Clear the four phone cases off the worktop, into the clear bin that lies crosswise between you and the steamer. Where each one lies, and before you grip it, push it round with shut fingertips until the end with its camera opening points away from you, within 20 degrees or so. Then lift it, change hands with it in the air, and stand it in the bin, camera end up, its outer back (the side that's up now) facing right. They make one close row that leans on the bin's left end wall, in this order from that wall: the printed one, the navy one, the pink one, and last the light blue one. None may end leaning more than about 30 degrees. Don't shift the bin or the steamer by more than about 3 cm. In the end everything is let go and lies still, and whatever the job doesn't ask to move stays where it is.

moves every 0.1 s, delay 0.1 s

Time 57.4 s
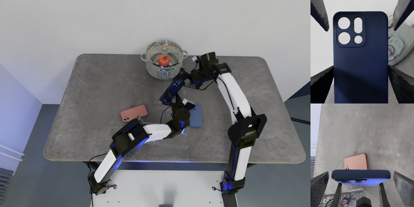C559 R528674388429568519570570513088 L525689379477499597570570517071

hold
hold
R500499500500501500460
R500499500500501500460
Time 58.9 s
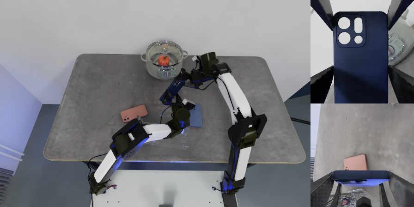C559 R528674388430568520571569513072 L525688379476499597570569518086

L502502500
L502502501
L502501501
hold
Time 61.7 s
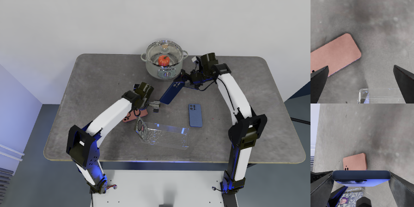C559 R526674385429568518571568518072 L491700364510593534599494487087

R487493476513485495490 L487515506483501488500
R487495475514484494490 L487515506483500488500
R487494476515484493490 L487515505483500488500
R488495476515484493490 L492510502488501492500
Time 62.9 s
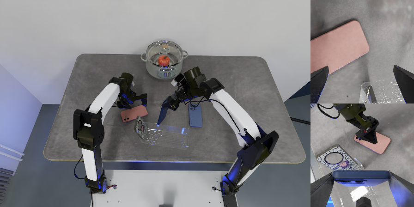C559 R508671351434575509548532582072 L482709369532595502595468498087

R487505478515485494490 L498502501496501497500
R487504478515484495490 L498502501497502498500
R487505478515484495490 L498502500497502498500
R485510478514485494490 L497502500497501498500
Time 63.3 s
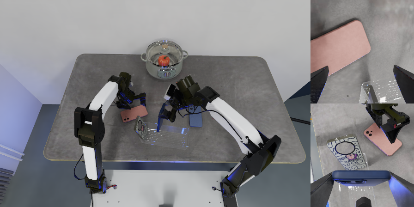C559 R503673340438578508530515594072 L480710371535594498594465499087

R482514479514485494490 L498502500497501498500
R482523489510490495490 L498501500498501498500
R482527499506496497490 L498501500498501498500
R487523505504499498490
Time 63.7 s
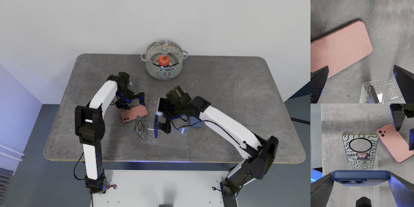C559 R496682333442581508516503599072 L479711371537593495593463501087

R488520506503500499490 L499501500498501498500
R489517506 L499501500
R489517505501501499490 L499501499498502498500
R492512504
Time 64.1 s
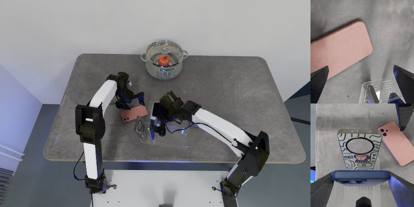C559 R492690334443582508515501599072 L479712372539592493592461502087

R494509504 L499500499
R495509504501501499490 L499500499499501499500
R496509504
R496508503 L500500499
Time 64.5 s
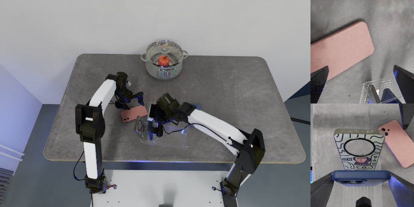C559 R490693335444583508515501599072 L478712372540591492592460502087

R496506504
R496507503 L500500500499501499500
R497507503 L499500500
R498505503
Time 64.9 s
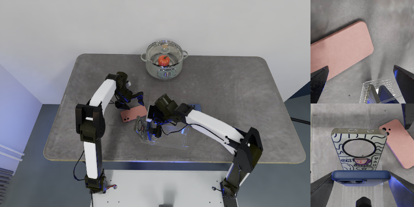C559 R489696335444582508515501599072 L479712372541591491591459502087

R499502503
R499500503
R500500502
R500501502
R500501503
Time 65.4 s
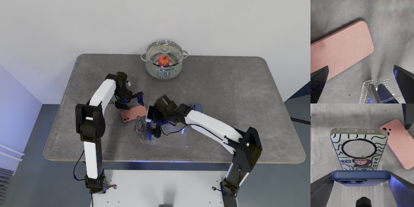C559 R488696335444582508515501599072 L478712372541591491591459502087

R500500502
hold
hold
hold
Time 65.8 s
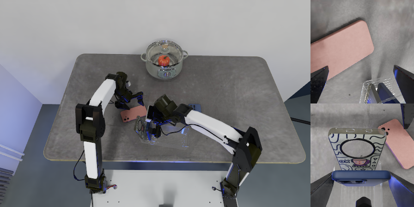C559 R488696336444582509516500599072 L478712372541591491591459502087

hold
R498501500500500498490 L501504507500500500460
R497501500 L502509513500500500460
R497502498499500497490 L503515520500500500460
R497503498499500496490 L503517525500500500460
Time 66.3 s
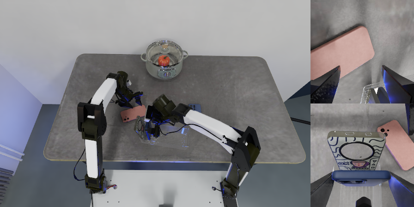C559 R487696336445583509516500599072 L479715376541591490591459502042

R497503498499500496490 L504518527500500500460
R498503498499500496490 L503518526499500500474
R498503498499501496490 L503516522499500500494
R497502498499500497490 L503515518
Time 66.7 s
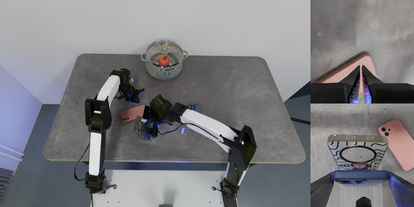C559 R485697336449585509516499599072 L481722387541591491591459502000

R496502499499500497490 L502514509
R496502500 L501515501
R497503499499500497490 L501512498499501501500
R497502499499500497490 L502510498498501501500
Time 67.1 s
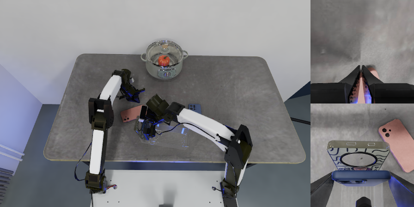C559 R483697336451587509516499599072 L481727389541591489591459503000

R496502500499500497490 L503506494497502502500
R496502500 L504503489496502502500
R498503499 L507501482493502503500
R500503499 L510501476490502505500
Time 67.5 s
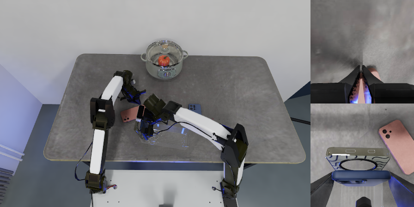C559 R481697336452587509516499599072 L482728386539591484592461502000

R500503499 L510500472490502506500
R501503499 L509501471490502506500
R501503499 L504491481493501504500
R501503499 L500481492497500503500
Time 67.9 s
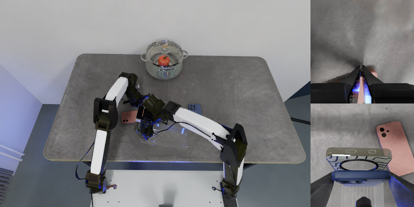C559 R481698336453588508516500599072 L487728377534590472594466503000

L498479498
L498482498501499501500
R500501500 L498485498
L498487499502499500500
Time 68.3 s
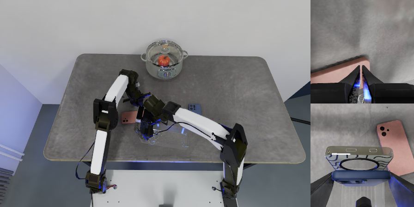C559 R481699336453588508516500599072 L487721377534590473594466503000

L498489499
L499490500502499500500
L499490500
L500490500502499500500
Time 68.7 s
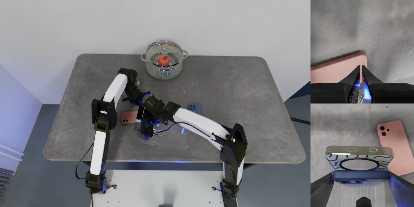C559 R481699336453588508516500599072 L486718376534591475594465502000

L499491500
L500494499
L500497499
L500498499
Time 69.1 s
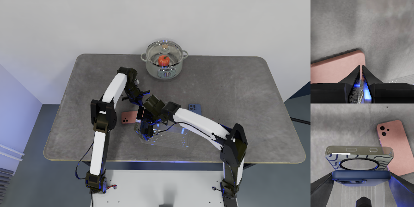C559 R481699336453588508516500599072 L486717376534591476594465502000

L500498500
L500498500
L500498500
L500498500
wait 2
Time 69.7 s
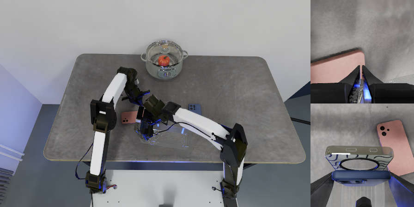C559 R481699336453588508516500599072 L486716377535591476594465503000

hold
hold
R500500500500500499518 L493502492504497503500
R500500500500500499518 L487505485507493506500
R505493499499500499515 L482505483512489508500
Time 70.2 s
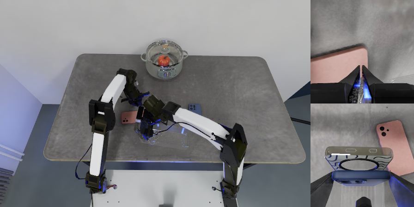C559 R481699336453588508516499599086 L484717372532593479595469505000

R511487498 L480508483514486510500
R519479500498502501500 L479508483514485510500
R524475502498503502500 L480508484514485510500
R530481505495506503500 L480508484514486510500
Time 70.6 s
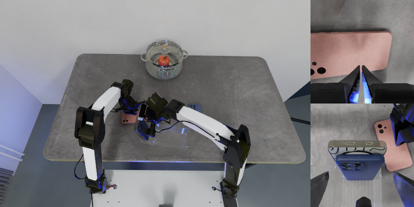C559 R487692337453588509519501598087 L476720362521598498596480517000

R535488508493508503500 L480507484514486511500
R524493505494506503500 L486504492510490507500
R524494507494507504500 L485504492510489507500
R528495509492509505500 L481506486511488509500
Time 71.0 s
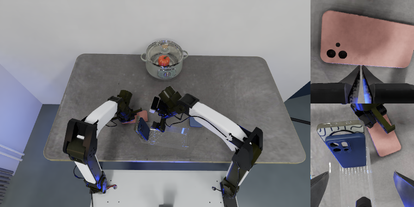C559 R497689340451587507528508596088 L470723356509599513595487528000

R522495509494508504500 L486504489509491507500
R522495507494508504500 L487502492509491506500
R526495507492509505500 L485504488510489507500
R522495508494507504500 L488502491508492506500
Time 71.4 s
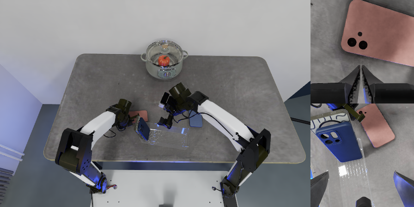C559 R508688345447585507539516591088 L464725350498597523592493538000

R522495507494507504500 L494506501505496503500
R526495507493509506500 L498510507503498501500
R521495506494508504500 L498509505
R521495507494507504500 L498507505
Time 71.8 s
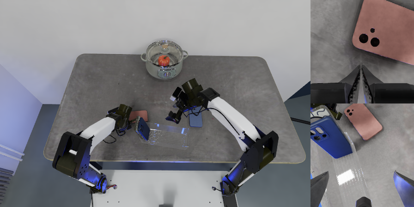C559 R517686350445583509549524584088 L463728349495596526591494541000

R525494508492508506500 L498506505
R535494512491512506500 L497505509
R534494511491512506500 L497502513
R533493510491512506500 L496500525501500497500
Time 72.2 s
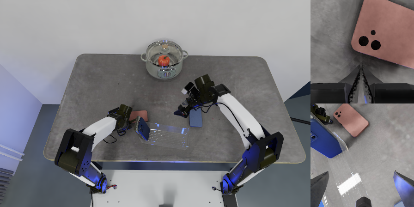C559 R529685355441580509558534574088 L463730352494596526591494542000

R533494511491512507500 L495500534501501494500
R532495511491511507500 L497500538501502492500
R532495511491511507500 L500500538500503492500
R532494511491511506500 L504500538499503492500
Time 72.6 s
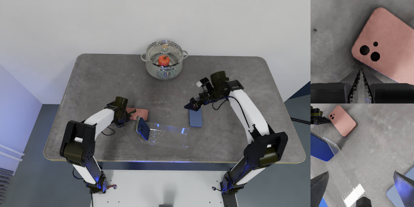C559 R542683361437577511566546560088 L461729365503596526590486542000

R533494511491512506500 L507501536498503492500
R533495511490512507500 L510502533496503492500
R533494511490512507500 L512502532496503492500
R519496506494507505500 L508502518497502495500
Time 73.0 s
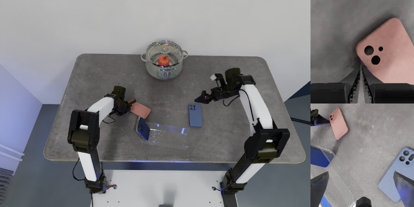C559 R556682368434574514571555543088 L464729379514596523589478540000

R519496506494507505500 L509502516496502496500
R524494509493508506500 L512502520495502496500
R522496507494507505500 L510503515497501497500
R518497504494506504500 L504495504
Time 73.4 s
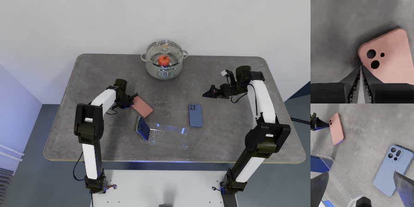C559 R566681372433572516573561531088 L468729386519596519588475540000

R516495505495506505500 L501486500
R519496506495507505500 L500483501
R512497503496505504500 L500487500
R508497502496503503500 L500490500
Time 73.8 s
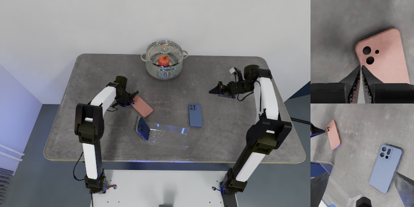C559 R573680375432571518573565523088 L468724386519597518588475540000

R507496502496503503500 L500490501
R508497501497503503500 L500489502
R507498501497503503500 L500490501
R505497501498502503500 L500491500
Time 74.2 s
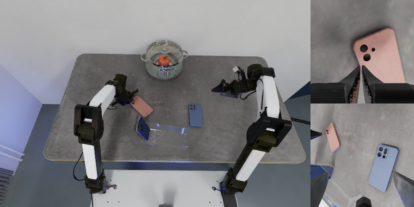C559 R576680376431570519573566519088 L468720386519597518588476540000

R505497501497502503500 L500491501
R506497501497502503500 L500492501
R505498500498502503500 L501493501
R502499499499501503500 L501496501
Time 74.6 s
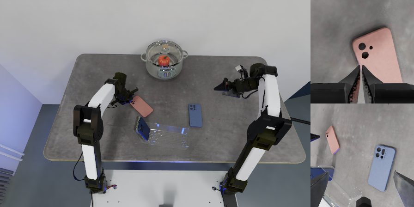C559 R579679377431570519572568515088 L468718386519597518588476540000

R499498499 L501498502
R498498499 L500499502
R498498499 L500499502
R499498499
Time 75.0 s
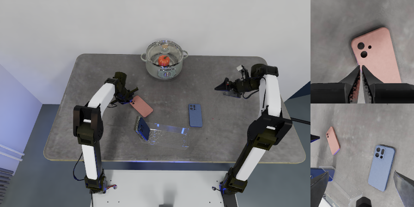C559 R579679377430569519571568515088 L468717386519597518588476540000

hold
hold
hold
hold
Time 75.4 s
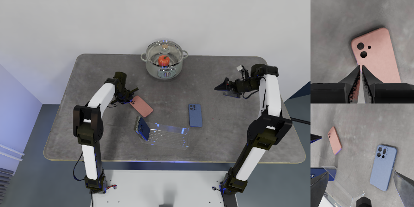C559 R579679377429568519571569514088 L468717386519597518588476540000

L509502500501503505500
L519505500502505510500
L528508498502508515500
L529510498502509518500
L528510498503509520500
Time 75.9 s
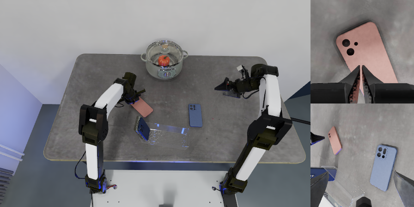C559 R579679377429568519571569514088 L479719385506598520595488530000

L528510497503509520500
L527510497502508520500
L526509498502508520500
L526510497503508521500
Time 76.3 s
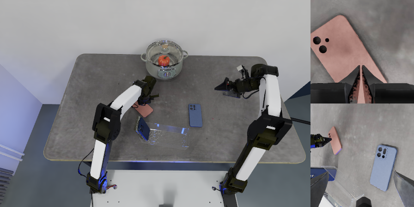C559 R579679377429568519571569515088 L492723385486596525598510517000

L526509497503508521500
L524509497502508519500
L521508497502507518500
L508511497499504512500
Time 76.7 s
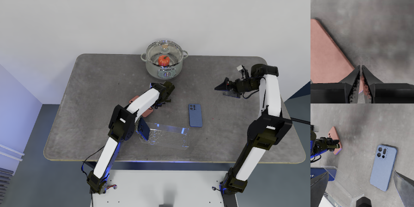C559 R579679377429568519571569515088 L504727384469590532595530507000

L498515497497501507500
L493514497497499503500
L493511498
L492507494498499503500
